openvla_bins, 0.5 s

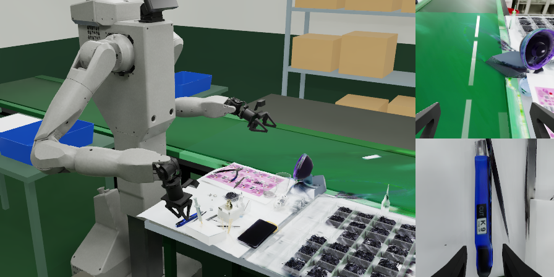R -92 284 1695, 24 86 45, 74 14 -66, 35. L 296 -51 2200, 77 51 -38, -57 30 -77, 89. Camera 880, 0 -94 -34

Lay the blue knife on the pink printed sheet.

126 136 130 128 128 128 101 128 128 128 128 128 128 253
